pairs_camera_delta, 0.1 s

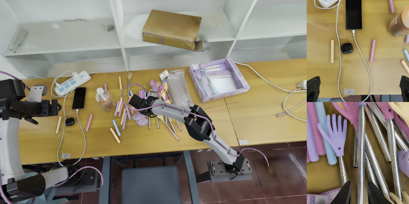R -11 32 1029, 11 -5 99, 99 10 -11, 18. L -464 27 746, -1 1 100, 100 -6 1, 90. Camera 974, -2 -47 -88

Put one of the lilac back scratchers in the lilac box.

R: position x=+1 y=+1 z=+2 rotation rx=-0.1 ry=+0.3 rz=+0.0 grip=-1
